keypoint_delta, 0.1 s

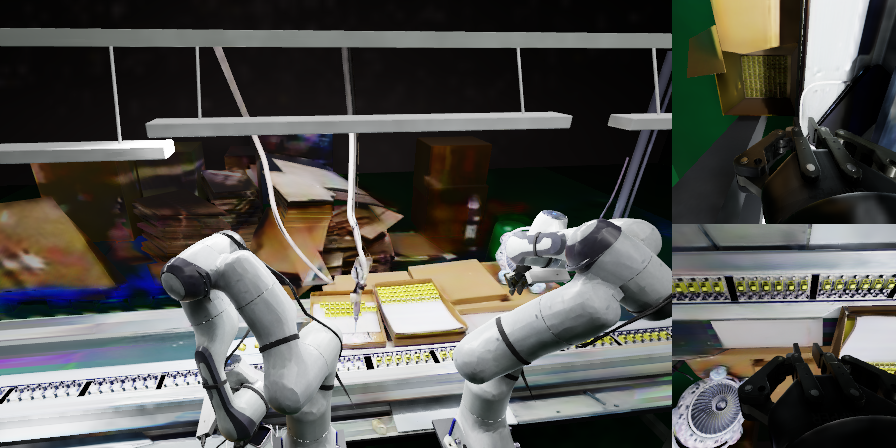R 640 760 1138, -4 97 25, -99 0 -12, 24. L -285 1091 791, 1 100 2, -13 -2 99, 17. Camera 1124, 0 40 92, 100 0 0

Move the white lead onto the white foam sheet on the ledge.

R500500500495500500504500501 L496517500498501492497500500
